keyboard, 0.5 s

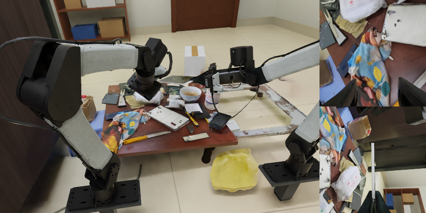R 130 331 713, -95 22 21, -18 -96 20, 3. L -59 361 668, -10 76 64, 81 43 -39, 44. Camera 548, 0 53 85, 100 0 0

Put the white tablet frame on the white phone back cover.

R> a28 f63 s4 q1 x3 L> a49 r24 w5 k10 e1 l14
